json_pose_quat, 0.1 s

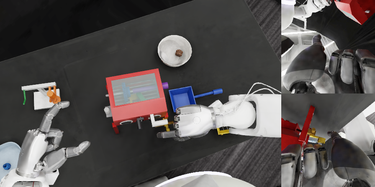R 326 -84 97, 16 47 -87, -46 -74 -49, 35, tips -53 -73 199, -48 -115 199, -24 -75 100, -4 -78 94, 14 -85 84. L 406 149 298, 15 -98 -14, 96 11 27, 91, tips -62 47 199, -63 155 198, -22 76 100, -2 78 94, 15 87 84. Camera 225 53 964, 29 -11 -95, -37 -93 0
{"right": {"position": [0.326, -0.084, 0.097], "rotation": [0.258, -0.933, 0.252, -0.014], "gripper": 0.035, "thumb": [-0.053, -0.073, 0.199], "index": [-0.048, -0.115, 0.199], "middle": [-0.024, -0.075, 0.100], "ring": [-0.004, -0.078, 0.094], "little": [0.014, -0.085, 0.084]}, "left": {"position": [0.406, 0.149, 0.298], "rotation": [0.552, 0.567, 0.498, -0.353], "gripper": 0.091, "thumb": [-0.062, 0.047, 0.199], "index": [-0.063, 0.155, 0.198], "middle": [-0.022, 0.076, 0.100], "ring": [-0.002, 0.078, 0.094], "little": [0.015, 0.087, 0.084]}}

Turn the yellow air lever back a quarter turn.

{"right": {"position": [0.321, -0.094, 0.098], "rotation": [0.225, -0.941, 0.251, -0.023]}, "left": {"position": [0.406, 0.150, 0.298], "rotation": [0.552, 0.567, 0.498, -0.354], "gripper": 0.093, "thumb": [-0.062, 0.048, 0.199]}}
